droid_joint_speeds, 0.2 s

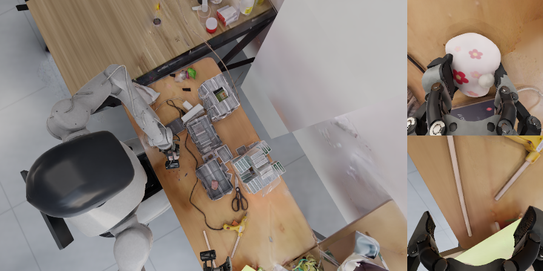R joints -175 -35 160 -102 -101 -57 -19, 160 -566 123, 21 18 -96, 95 -29 15, 121. L joints 35 -60 3 -108 56 -26 -59, 217 14 14, -4 -26 -96, -94 35 -6, 55. Camera 335 -121 1347, 6 9 -99, 87 -50 0

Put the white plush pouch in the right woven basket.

[0.00, 0.00, 0.00, 0.00, 0.00, 0.00, 0.00, 0.00, -0.20, 0.04, -0.19, -0.37, -0.45, 0.04, -0.43, 0.87]
